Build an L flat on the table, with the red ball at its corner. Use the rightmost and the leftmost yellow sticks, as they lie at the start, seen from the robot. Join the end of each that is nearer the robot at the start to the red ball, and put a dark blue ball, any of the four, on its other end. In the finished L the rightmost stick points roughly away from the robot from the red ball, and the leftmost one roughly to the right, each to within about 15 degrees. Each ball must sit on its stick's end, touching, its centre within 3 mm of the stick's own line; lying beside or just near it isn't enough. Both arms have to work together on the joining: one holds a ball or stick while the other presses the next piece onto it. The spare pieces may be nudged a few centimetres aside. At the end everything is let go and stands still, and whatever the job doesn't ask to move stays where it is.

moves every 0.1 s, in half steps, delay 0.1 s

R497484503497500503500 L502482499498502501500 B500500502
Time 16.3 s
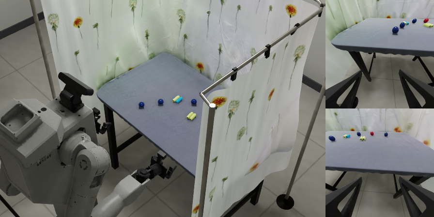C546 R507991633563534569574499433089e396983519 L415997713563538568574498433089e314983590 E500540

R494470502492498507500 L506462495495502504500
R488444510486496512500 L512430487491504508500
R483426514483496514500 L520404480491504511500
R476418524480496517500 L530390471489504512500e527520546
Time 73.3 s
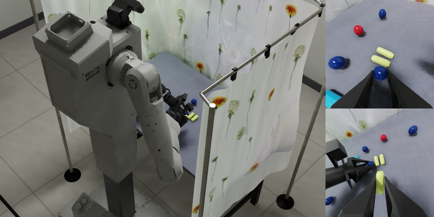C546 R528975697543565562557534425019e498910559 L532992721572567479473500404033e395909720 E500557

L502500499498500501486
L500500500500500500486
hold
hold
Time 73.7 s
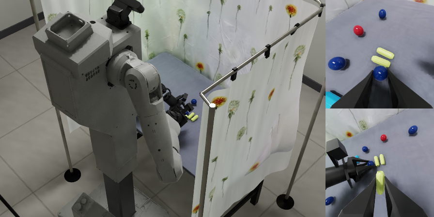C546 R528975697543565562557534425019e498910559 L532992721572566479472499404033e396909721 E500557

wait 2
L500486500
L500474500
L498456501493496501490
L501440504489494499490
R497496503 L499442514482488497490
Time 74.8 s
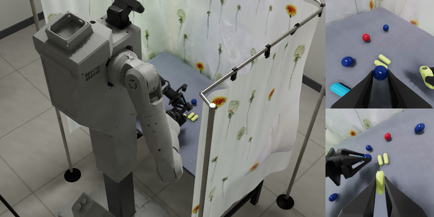C546 R525975700538564567560537430019e498911560 L532980724574561473484478404033e391909721 E500557

R472506553512472511490 L489472530468482496490
R472508559515470511490e516506534 L489474533466482498490
R474508562515470511490e514508541 L489476533466482498490
R471512562513470512490 L489478536469482498490
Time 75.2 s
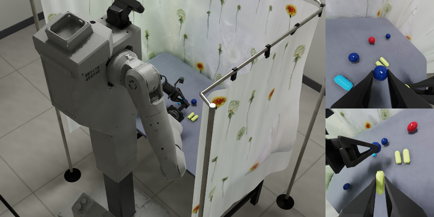C546 R517978711517559579570549448019e502912565 L530975730579553469496455411033e388910719 E500557

R470508569515470511490 L490480535469482498490
R476506571515470511490 L489480533468484496490e497508479
R478506572515470511490 L490480535468482496490e500508476
R488502574513476509490 L492484531465482496490
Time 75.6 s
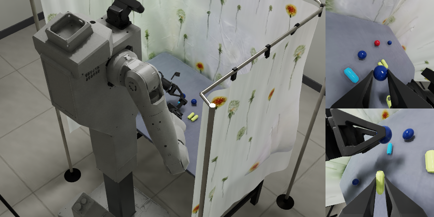C546 R509981723493551586575560471019e506914575 L527972739584545469506436423033e387911716 E500557

R496496575511480506490 L492486528466484498490
R505490564507488505490 L491486532466482498490
R516486552e499504548 L490482538468480496490
R519486534e496502530 L487488537469482495490
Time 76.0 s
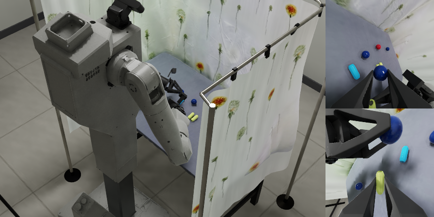C546 R508982735480545587575565484019e510915588 L525970745588536470513419443033e387912713 E500557

R513488521 L485494534473486497490
R506492510 L490496522483492499490
R508494506 L490498516490494498490
R507492508 L492498515492494497490
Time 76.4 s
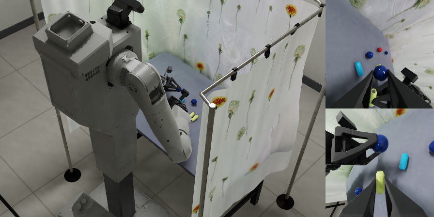C546 R510981739480545587575565484019e509916591 L522971751591531472517411457033e388913711 E500557

R505492506 L493498514492494497490
R504492505 L493502504
R503494503 L497500497
R503494503 L500500494
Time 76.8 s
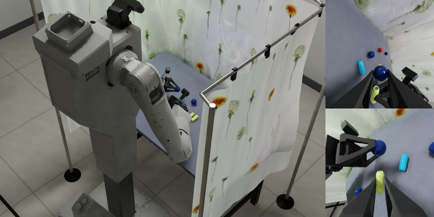C546 R511980739480545587575565484019e509915592 L520973752592530473518409462033e388913710 E500557

R501494502 L500498497e495492510
R501494502 L500496497e492492509
R500496500 L499498496
R500496500 L498494510
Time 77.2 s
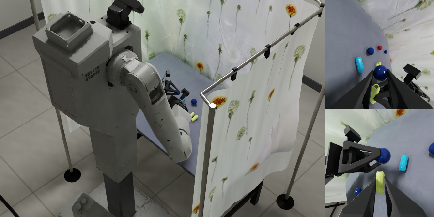C546 R511980739480545587575565484019e510915592 L520975748592529472517409463033e387913710 E500557

R500496500 L498492510
L499490508
L501490507
R500496500 L502488509
L502488509
L501490507
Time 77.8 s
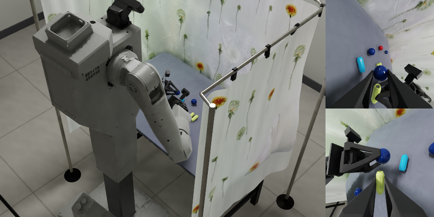C546 R511980739480545587575565484019e510915592 L520975748592529472518409463033e387913710 E500557

L500494506
L500494503
L501494502
L500496500
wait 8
R504492507
R509490513
R509488513
